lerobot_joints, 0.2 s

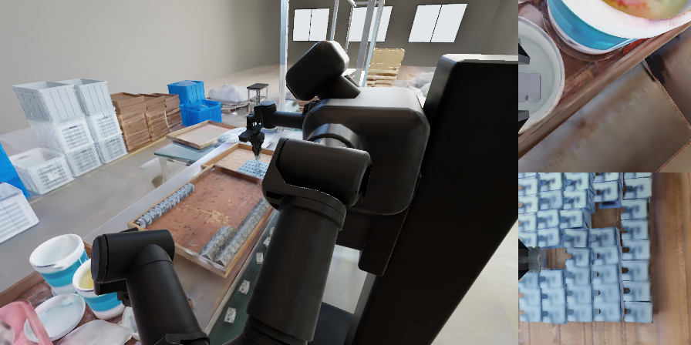R joints -43 -51 30 -55 39 -3 84, 477 -560 116, -1 -12 -99, 99 -13 0, 6. L joints -5 58 -12 -120 31 73 -26, 390 326 86, 29 -24 -93, -62 -78 0, 39. Camera -45 562 698, 36 -79 -50, -91 -41 0
{"right_j1.pos": -42.9, "right_j2.pos": -51.1, "right_j3.pos": 30.1, "right_j4.pos": -54.8, "right_j5.pos": 39.1, "right_j6.pos": -2.8, "right_j7.pos": 84.0, "right_grip.pos": 5, "left_j1.pos": -4.9, "left_j2.pos": 57.9, "left_j3.pos": -12.0, "left_j4.pos": -119.5, "left_j5.pos": 31.4, "left_j6.pos": 73.0, "left_j7.pos": -26.5, "left_grip.pos": 36}

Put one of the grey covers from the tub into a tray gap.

{"right_j1.pos": -38.9, "right_j2.pos": -53.4, "right_j3.pos": 28.6, "right_j4.pos": -59.8, "right_j5.pos": 37.6, "right_j6.pos": -0.8, "right_j7.pos": 84.4, "right_grip.pos": 0, "left_j1.pos": -4.7, "left_j2.pos": 57.7, "left_j3.pos": -12.7, "left_j4.pos": -118.7, "left_j5.pos": 31.1, "left_j6.pos": 72.0, "left_j7.pos": -26.2, "left_grip.pos": 36}
